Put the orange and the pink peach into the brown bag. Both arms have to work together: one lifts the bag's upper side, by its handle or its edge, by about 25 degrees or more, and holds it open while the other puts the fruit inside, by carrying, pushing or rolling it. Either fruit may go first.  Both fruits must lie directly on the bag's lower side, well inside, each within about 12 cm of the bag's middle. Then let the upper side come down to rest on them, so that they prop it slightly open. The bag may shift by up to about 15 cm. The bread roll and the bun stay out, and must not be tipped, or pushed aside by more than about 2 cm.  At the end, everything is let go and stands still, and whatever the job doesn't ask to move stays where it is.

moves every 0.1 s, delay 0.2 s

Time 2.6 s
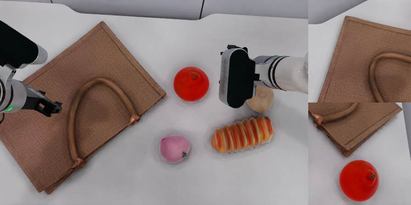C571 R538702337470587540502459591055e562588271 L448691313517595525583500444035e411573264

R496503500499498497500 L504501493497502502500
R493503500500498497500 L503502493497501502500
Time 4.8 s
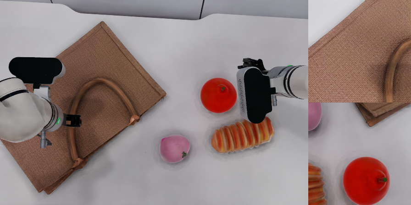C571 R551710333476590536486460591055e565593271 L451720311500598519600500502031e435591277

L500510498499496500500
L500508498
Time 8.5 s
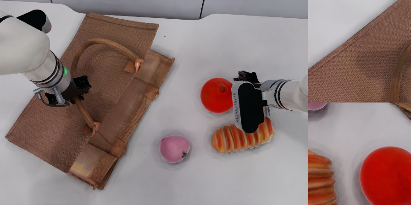C571 R552727332477591535485461591055e565612268 L460699319508599508591490541013e431584276

L498492505500498499490
L498494503
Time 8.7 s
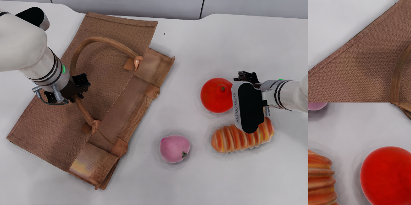C571 R552727332477591535485461591055e565612268 L460699320508599508590489542013e431584276

L499497502
hold
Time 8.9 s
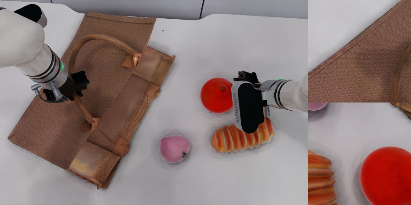C571 R552727332477591535485461591055e565612268 L459697320508599508590489543013e431584276

hold
hold
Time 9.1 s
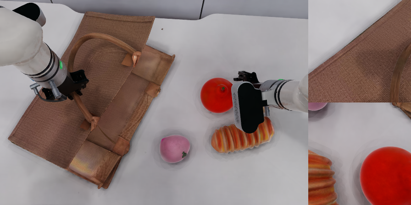C571 R552727332477591535485461591055e565612268 L459697320508599508590489543013e430584276

R489500498499500501500
R479500497
R468501493498501505500
R464501490497503509500
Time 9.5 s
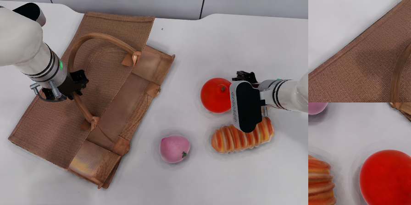C571 R549727332476591534486462591055e564612268 L459697320508599508590489543013e430584276

R475501491497502507500
R476501490496503507500
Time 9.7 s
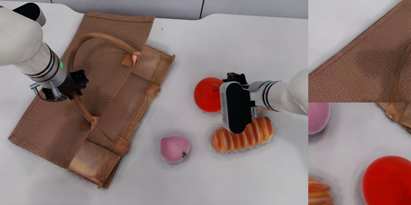C571 R543727331473590534489462592055e562611268 L459697320509599508590489543013e430584276

R469501489494506509500
R474501491495504508500
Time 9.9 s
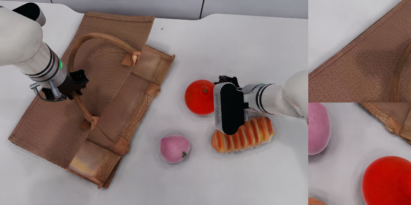C571 R538727329468589532495465593055e561612268 L459697321509599508590489543013e430584276

R474501492495505508500
R470502490493510510500
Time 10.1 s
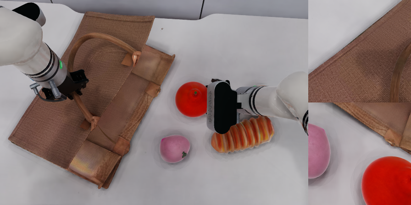C571 R531727326464588529500468595055e560612268 L459697321509599508590489543013e430584276

R475503490495506507500
R476502493495507507500
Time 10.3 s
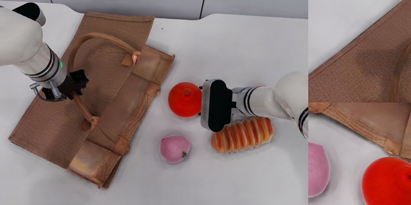C571 R526727325460587528510474596055e559613268 L459697321509599508590489543013e430584276

R471502494494511510500
R466503492494513511500
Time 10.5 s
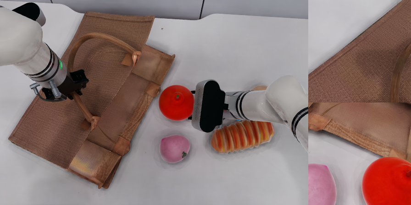C571 R523728324458587527513476596055e558614267 L459697321509599508590489543013e430584276

R469504492493514511500
R470501496494515510500
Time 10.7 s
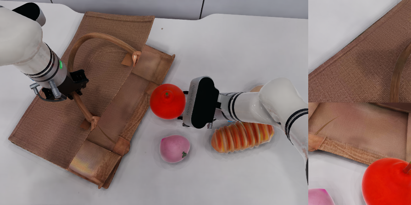C571 R517728323454584528524482595055e557616267 L459697321509599508590489543013e430584276

R468498498496515511500
R468499499497515510500
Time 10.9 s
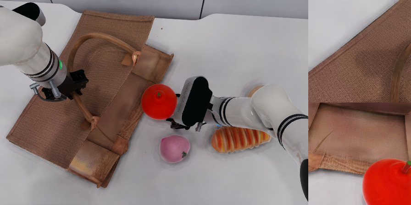C571 R509728322450582530538490592055e555617266 L459697321508599508590489543013e430584276

R470500502498516510500
R470502505500516508500
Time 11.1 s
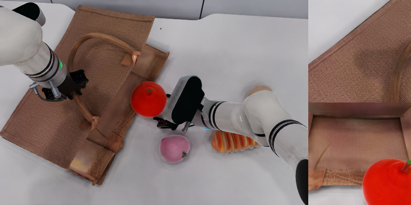C571 R502727322448578534549495587055e555618266 L459697321509599509590489543013e430584276

R473505505500516507500
R477505505501513505500
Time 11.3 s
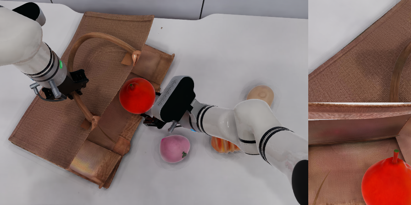C571 R495726324447574540558498581055e554620264 L459697321509599509590489543013e430584276

R482505506501511503500
R499503495498505503500
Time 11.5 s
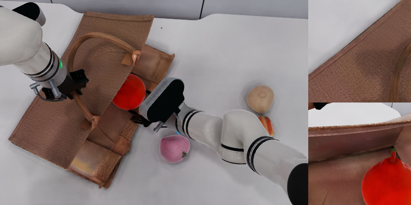C571 R490726326447571546565499576055e553624262 L459697321509599509590489543013e430584276

R505501491497501502500e527512496
R509500499e523510496
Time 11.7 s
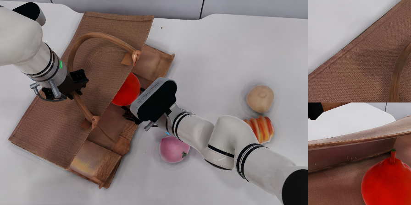C571 R487727325447571547567501574055e555627261 L459697321509599509590489543013e430584276

R510504502501500497500e510507496
R505504499
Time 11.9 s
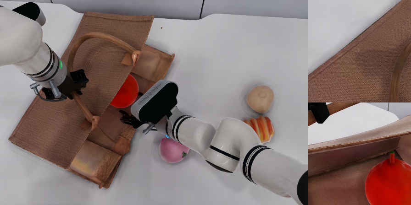C571 R488726325447571547569503572055e558628261 L459697321509599509590489543013e430584276

hold
hold
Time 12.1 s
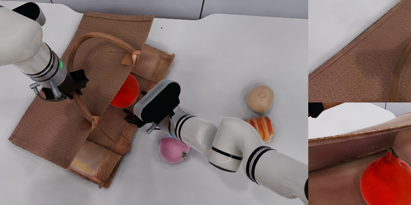C571 R489726325448571547568502573055e559629260 L459697321509599509590489543013e430584276

hold
hold
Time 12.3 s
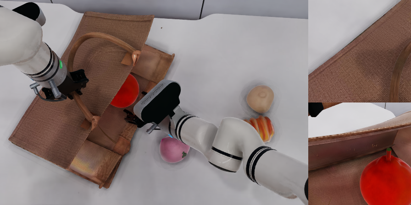C571 R490727325448571547569502573055e559629260 L459697321509599509590489543013e430584276

hold
hold
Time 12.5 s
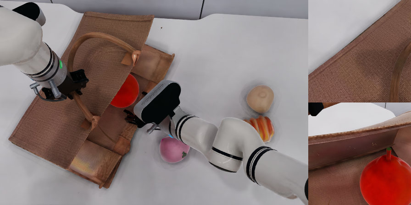C571 R490727324448572547568502573055e559629260 L459697321509599509590489543013e430584276

R506496494500499501500
R512493489499499501500
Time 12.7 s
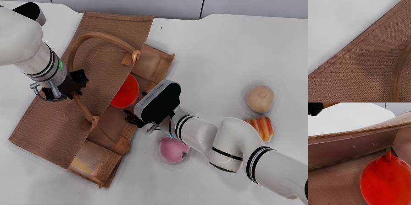C571 R490727325448571547568502573055e560629260 L459697321509599509590489543013e430584276

R526486485498499501500
R529475483498497502500
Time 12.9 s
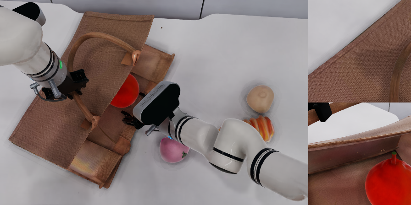C571 R489725323446570546567503574055e564630259 L459697321509599509590489543013e430584276

R531470482500498502500
R534471482501500501500
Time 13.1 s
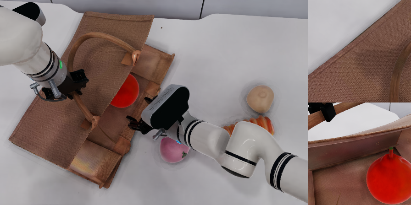C571 R493719317443570543565507576055e577630257 L459697321509599509590489543013e430584276

R533484476
R532492475501502498500
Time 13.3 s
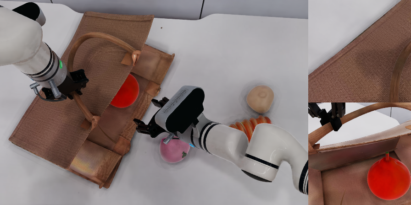C571 R498712313441568543564508576055e587629254 L459697321509599509590489543013e430584276

R524497479500502497500
R523501477500502497500
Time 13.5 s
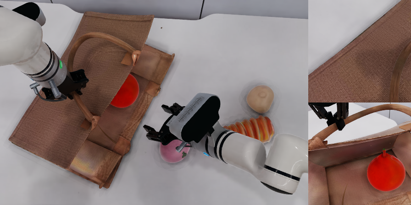C571 R503710310441568543564507576055e593630250 L459697321509599509590489543013e430584276

R523501477500502497500
R523504476500502497500
